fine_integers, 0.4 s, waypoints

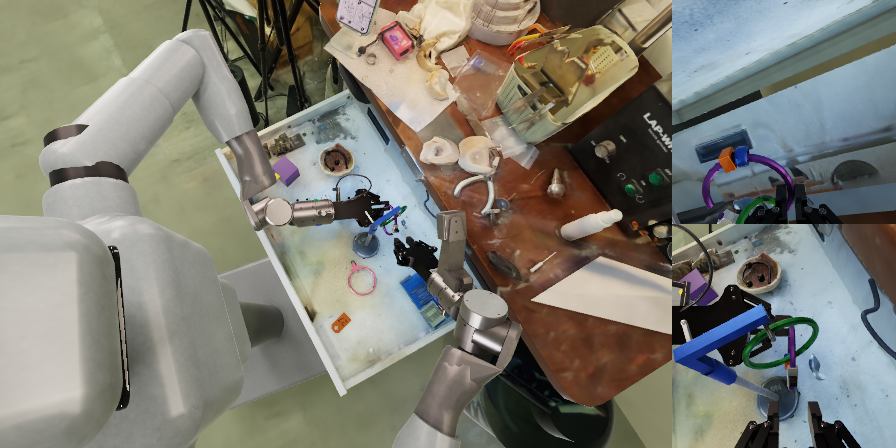R 437 35 171, -9 71 -70, 95 -16 -28, 23. L 438 136 137, 95 -15 -29, 24 92 32, 6. Camera 244 -56 924, 8 23 -97, 94 -34 0
43705,3522,17112,-19208,-14482,-5077,2344,43778,13644,13737,4580,18060,1308,616

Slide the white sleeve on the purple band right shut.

43689,3521,17111,-19220,-14459,-5071,2393,43360,13205,12685,4620,18080,1356,0
